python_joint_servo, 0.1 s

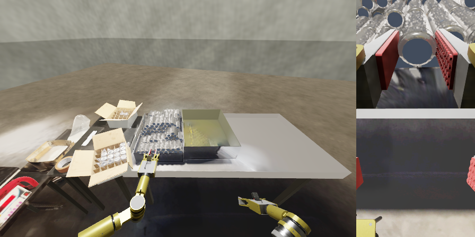R joints -122 75 -118 123 -21 -61 -143, 373 -419 -79, 54 0 -84, -1 -100 0, 83. L joints -87 -94 142 -75 91 51 -98, 610 175 80, 98 -1 -19, -1 -100 -1, 32. Torso joints 264. Base. Camera 57 0 760, 81 0 -58, 0 -100 0
right.servo_j([-2.129, 1.301, -2.055, 2.154, -0.374, -1.070, -2.498])
right.gripper.move(0.083)
left.servo_j([-1.522, -1.632, 2.480, -1.309, 1.596, 0.894, -1.715])
left.gripper.move(0.032)
torso.move(0.264)
base.move(0.000, 0.000, 0.000)

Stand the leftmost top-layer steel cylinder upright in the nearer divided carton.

left.servo_j([-1.497, -1.663, 2.468, -1.480, 1.402, 0.910, -1.423])
left.gripper.move(0.000)
base.move(0.000, 0.000, 0.001)
